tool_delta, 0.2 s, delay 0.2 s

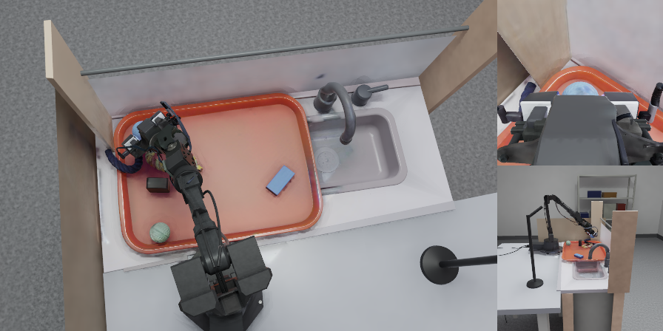R -158 792 286, -50 72 49, 70 0 72, 36. Camera 947, 5 96 27, 100 -5 0

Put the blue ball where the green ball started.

R498499539501503500464
